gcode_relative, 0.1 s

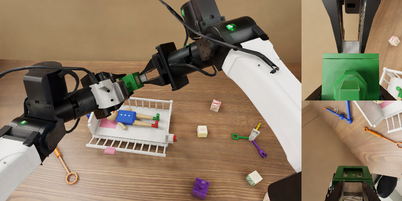R 376 41 311, 14 78 -61, -66 -38 -65, 18. L 361 92 296, 65 -71 -25, -66 -38 -64, 39. Camera 7 -5 703, 60 6 -80, 5 -100 -4

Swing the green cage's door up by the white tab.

T1 G91 G1 X-3.3 Y-2.0 Z6.1 A-1.4 B-1.3 C-1.7 S15.5
T2 G91 G1 X-0.3 Y-0.4 Z0.7 A0.0 B0.0 C0.0 S27.2
